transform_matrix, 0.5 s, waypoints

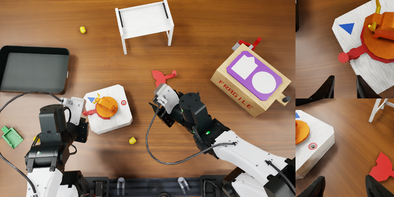R 275 -10 115, 58 62 -52, 76 -65 7, 47. L 214 242 103, 57 -8 -82, -20 -98 -4, 26. Camera 29 22 903, 30 0 -95, -1 -100 0
right matrix: 0.297 0.757 0.582 0.275 0.434 -0.650 0.624 -0.010 0.850 0.067 -0.522 0.115; gripper: 0.047
left matrix: 0.798 -0.203 0.568 0.214 -0.190 -0.978 -0.084 0.242 0.572 -0.040 -0.819 0.103; gripper: 0.026

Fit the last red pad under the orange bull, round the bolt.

right matrix: 0.324 0.702 0.634 0.356 0.453 -0.703 0.548 -0.135 0.830 0.110 -0.546 0.072; gripper: 0.048
left matrix: 0.798 -0.204 0.568 0.214 -0.190 -0.978 -0.086 0.242 0.573 -0.039 -0.819 0.103
